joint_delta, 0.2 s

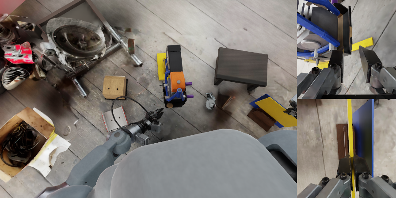R joints -105 -29 -25 91 77 26 -13, 137 -638 240, 18 5 -98, 58 -82 7, 4. L joints 69 -54 24 -99 44 0 10, 278 -78 159, 41 -75 -52, -70 12 -71, 22. Camera 102 32 1203, 24 -5 -97, -22 -98 0

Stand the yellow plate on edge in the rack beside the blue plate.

R506515504476504494475496 L500500500500500500500501
